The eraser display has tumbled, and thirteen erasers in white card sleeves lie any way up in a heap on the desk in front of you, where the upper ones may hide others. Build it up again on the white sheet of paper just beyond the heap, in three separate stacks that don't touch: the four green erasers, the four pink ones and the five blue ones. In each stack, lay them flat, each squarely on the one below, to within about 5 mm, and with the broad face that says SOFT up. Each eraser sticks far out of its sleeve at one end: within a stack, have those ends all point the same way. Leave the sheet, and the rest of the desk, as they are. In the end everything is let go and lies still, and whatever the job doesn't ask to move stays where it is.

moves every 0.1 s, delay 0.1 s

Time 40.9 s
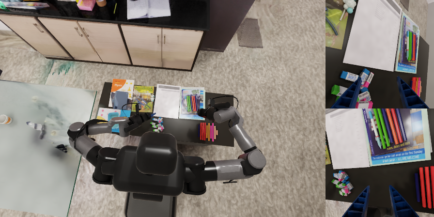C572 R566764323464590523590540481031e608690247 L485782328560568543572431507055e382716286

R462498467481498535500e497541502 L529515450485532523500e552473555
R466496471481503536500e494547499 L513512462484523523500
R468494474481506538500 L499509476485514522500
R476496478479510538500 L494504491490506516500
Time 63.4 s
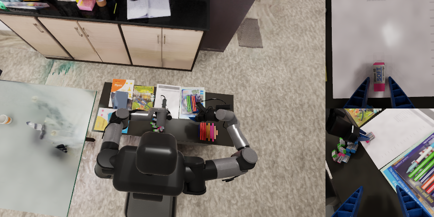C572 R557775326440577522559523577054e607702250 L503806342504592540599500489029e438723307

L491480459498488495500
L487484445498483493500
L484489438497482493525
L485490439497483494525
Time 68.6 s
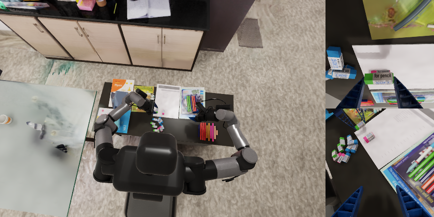C572 R557775326440577522559523577054e607702250 L490803345547588495511500599043e414731300

L496502501
L493506501
L494514501
L498519500501500501490
L503518498
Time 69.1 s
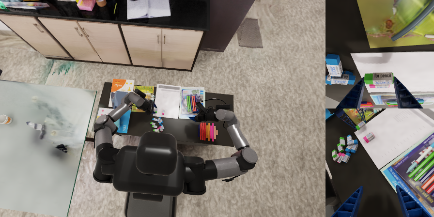C572 R557775326440577522559523577054e607702250 L488807346547588495511499599043e414732299

L505514498
L504508499
L502505499
L501502500
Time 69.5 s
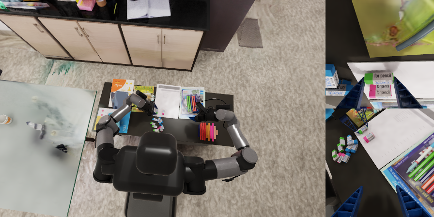C572 R557775326440577522559523577054e607702250 L490811346547588496511499599043e416734299

hold
hold
hold
L500501500500501500514
L500500500500500500512
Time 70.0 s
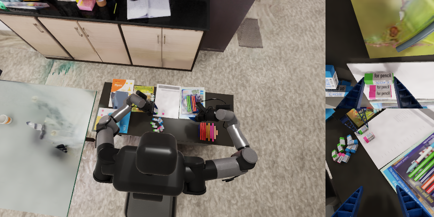C572 R557775326440577522559523577054e607702250 L490812346547588496512499599045e416734299

L499495500500500500508
L498491500
L494483497
L494475494500500501500
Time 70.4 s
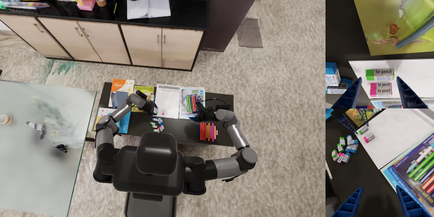C572 R557775326440577522559523577054e607702250 L489808345547588495512499599054e414732299

L495478476501500506500
L497483459501500509500
L501489440501502511476
L500492435502501514476
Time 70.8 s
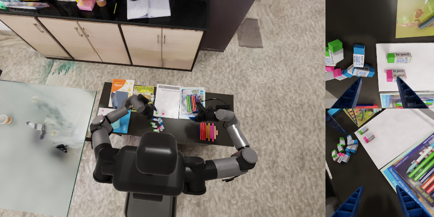C572 R557775326440577522559523577054e607702250 L488800331536593497510499600044e408731297

L503493434502502513485e503512493
L503494438502503512500e512516494
L504495454501502508500
L503497470500502505500
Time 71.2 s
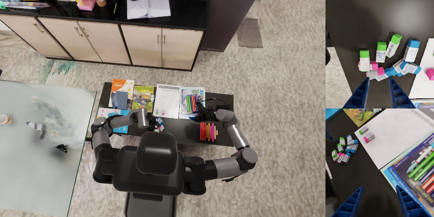C572 R557775326440577522559523577054e607702250 L488798309521598499511498599030e408734296

L500499488
L501499496
hold
hold
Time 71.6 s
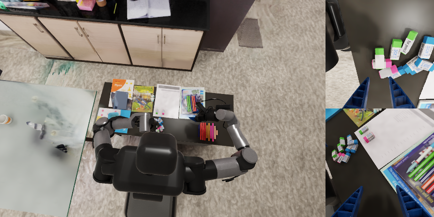C572 R557775326440577522559523577054e607702250 L488797303518598499512499599030e410735295

L501506501
L502512500
L504522499
L505528499
L503525498
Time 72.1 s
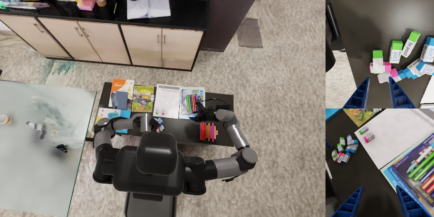C572 R557775326440577522559523577054e607702250 L490804304518598500512498599030e411737294

L502519498
L502511499
L501506499
L500503499
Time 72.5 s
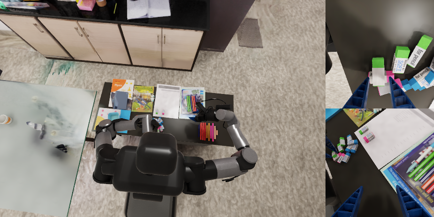C572 R557775326440577522559523577054e607702250 L491809304518598499512498599030e413739293

L500502499
hold
hold
hold
R493498500499501504476 L500501500500500500480
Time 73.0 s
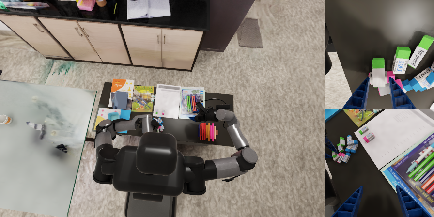C572 R557775326440577522559523577054e607703250 L491810304518598499512499599030e413739293

R486497499497503508476 L500501500500500500480
R469493499493505517486 L500499499500500500489
R454490499490507525500 L500498499500500500493
R444488499487507530500e484545505 L499488501499498498493
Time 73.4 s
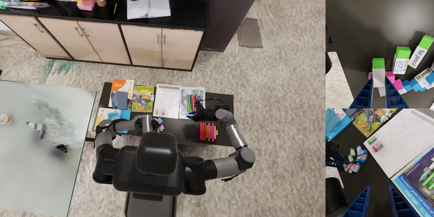C572 R548773326428567521558539572031e605708250 L491810303518598499512498599016e412739292

R441487498485506531500e478551506 L499480503499496496494
R438485499484504533500 L499469513496488486490
R438485499483502533500 L500462518493480477490
R443487500483500529500 L497459527487473470490
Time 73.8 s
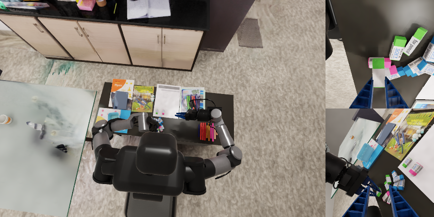C572 R524767326407532517536575556031e596726254 L491800306532595497501503600016e405738290

R447488499484498527500 L499459527482472465504
R462491500489498519500e468528511 L495460533478472464500e473508459
R475495500493498511500e476519507 L495460531474475464490e489514464
R490496502497500505500 L496459532470478464490
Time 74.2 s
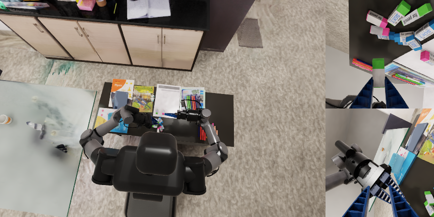C572 R506763326401503511507591540031e584738259 L492783316575566493475538589016e392739277

R497499501 L498459532469482464504
L498461531468487466500
L498463528469492468490
L499472522478496477490
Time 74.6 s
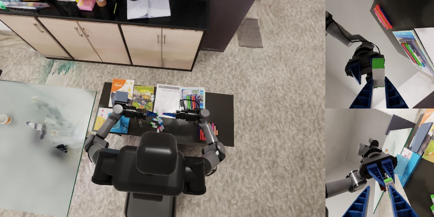C572 R504763326401500511505592539031e582740259 L492767327598519492489583554016e397745272

L500481515486498485504
L500490507494499493500
L500496503499500497490
L500498501
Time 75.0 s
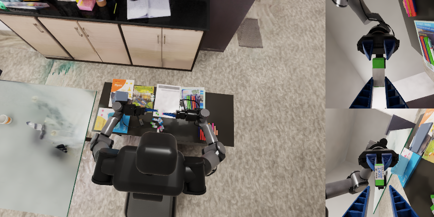C572 R504762326401500511505592539031e582740259 L492761332600499493503592539016e403748275

L500498501500500500504
L500498501
L500498501500500500490
hold
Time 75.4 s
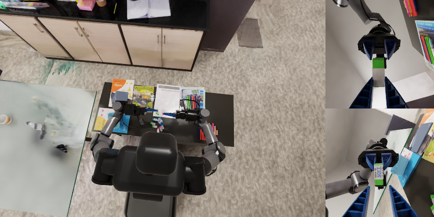C572 R504762326401500511505592539031e582740259 L492761332600499493504592538016e403748275

hold
R495499500
R490499501
R482499500
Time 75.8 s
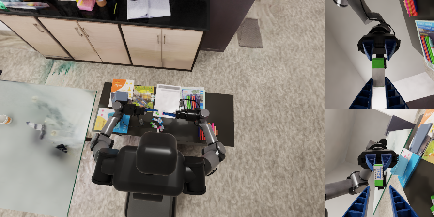C572 R503762327401500512505592539031e581741260 L492761332600499493504592538016e403748275

R477500500
R479499499
R484499499
R490500499
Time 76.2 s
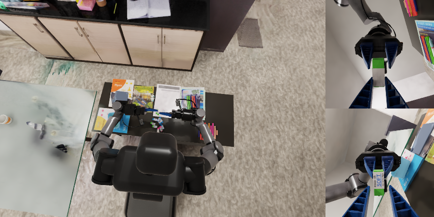C572 R496762327401500512505592538031e579742260 L492760332600499493504592538017e403748275

R494500499
R497500500501500500479
R498500500501500500479
R498500499500500500487
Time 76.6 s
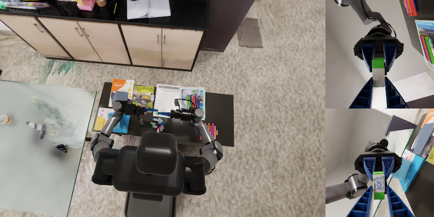C572 R494762328401500512505592539019e579742260 L492760332600499493504592538017e403748275

R499500499500500500493
R499500499500500500493
R499500499500500500494
hold
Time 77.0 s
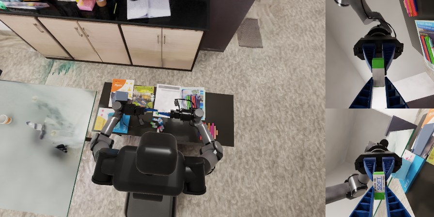C572 R494762328401500512505592539016e579742260 L492760332600499493503592538017e403748275

hold
hold
L500500499500500500514
L500500499500500500514
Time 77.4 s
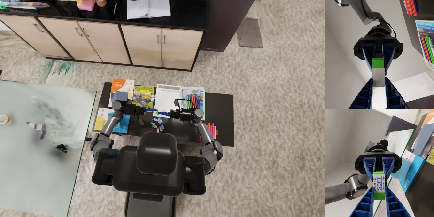C572 R494762328401500513505592539016e579742260 L492760332600499493503592538017e403748275

L494501500500500500511
L489502501
R503502501499500499490 L470502503500496500500
R505503501499500497490 L454501504500493500500
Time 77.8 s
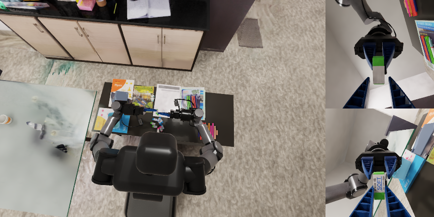C572 R494762327401500512505592539016e579742260 L489760333600499494504592539029e401747274

R506510504498502489504 L437502505500487501500
R505516507497504481500 L430501506500484501500
R500523510495506473490 L427503505499483501500
R496528512494507467490 L430502505499483500500e484496466
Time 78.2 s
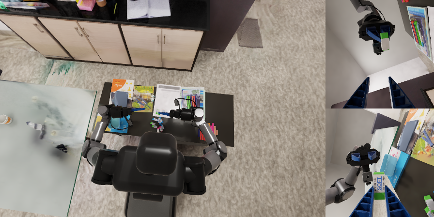C572 R496768330404521517525591532016e584737261 L464760336599499512497592539029e391745264

R493527511495507466490 L448502503500487500500e492499476
R493523509496505470504e501465536 L466502502500491501500
R495514507499503479500e494478527 L485501501500496501500
R494514509499504479490 L494500500
